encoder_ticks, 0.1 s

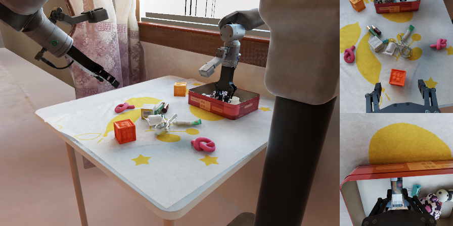R joints 72 41 -107 -104 29 57 33, 329 -128 45, 3 5 -100, 100 1 3, 20. L joints -69 76 85 -78 -42 -9 -78, 383 327 199, 1 -71 -71, -100 -2 1, 72. Camera -225 623 384, 70 -60 -40, -65 -76 0
2872,2519,826,861,2379,2699,2426,20,1259,2914,3013,1158,1565,1950,1162,72

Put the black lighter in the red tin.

2872,2505,816,879,2387,2692,2414,10,1259,2914,3013,1158,1565,1950,1162,72
